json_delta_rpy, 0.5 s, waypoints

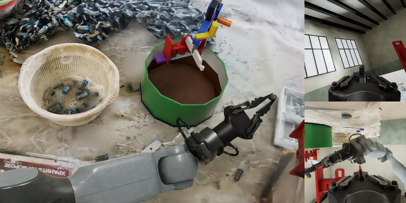R 286 -251 166, 30 95 0, -95 30 0, 5. L 469 -233 182, 49 -82 28, -76 -57 -33, 14. Camera 9 197 851, 55 -17 -82, -9 -99 14

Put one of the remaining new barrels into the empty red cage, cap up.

{"right": {"position": {"x": -0.3, "y": -0.2, "z": -0.5}, "rotation": {"roll": 0.1, "pitch": 0.0, "yaw": -0.1}, "grip": 0.00}, "left": {"position": {"x": -77.6, "y": 6.3, "z": 6.4}, "rotation": {"roll": 5.5, "pitch": -14.6, "yaw": -17.0}, "grip": 0.00}}
